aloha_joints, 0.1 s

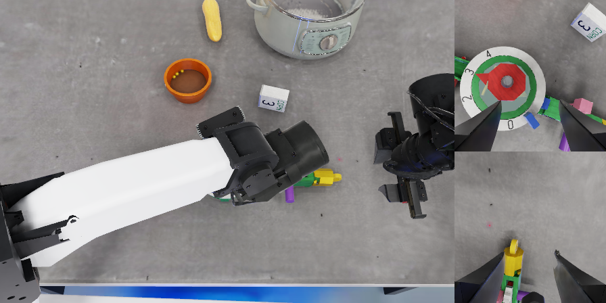R joints 5 80 64 -61 -4 89, 278 -266 114, 17 8 -98, -98 -9 -18, 42. L joints -62 111 96 -59 -32 -84, 286 -28 135, 54 5 -84, 40 -89 20, 53. Camera 4 -1 706, 46 0 -89, 3 -100 2
[-1.089, 1.933, 1.673, -1.027, -0.554, -1.472, 0.60, 0.084, 1.394, 1.113, -1.062, -0.074, 1.554, 0.48]

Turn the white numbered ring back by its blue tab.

[-1.070, 1.960, 1.702, -1.111, -0.529, -1.516, 0.60, 0.147, 1.475, 1.157, -1.047, -0.100, 1.650, 0.49]
